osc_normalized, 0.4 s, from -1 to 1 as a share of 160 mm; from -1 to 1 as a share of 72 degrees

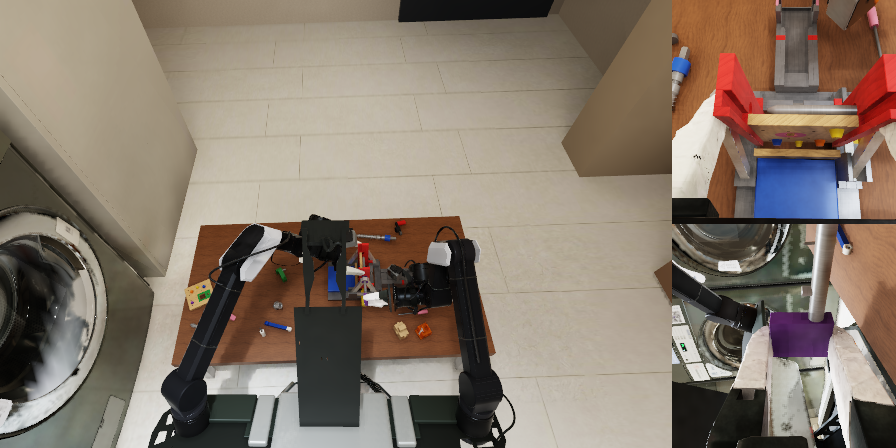R 271 -103 411, -2 99 -13, 0 -13 -99, 33. L 398 -81 437, 0 -88 -47, -100 0 0, 92. Camera -175 -26 1455, 57 1 -82, 0 -100 -2

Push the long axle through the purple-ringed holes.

[0.063, -0.001, 0.002, 0.049, 0.006, -0.007, 1.00, 0.000, 0.000, 0.000, 0.000, 0.000, 0.000, -0.01]
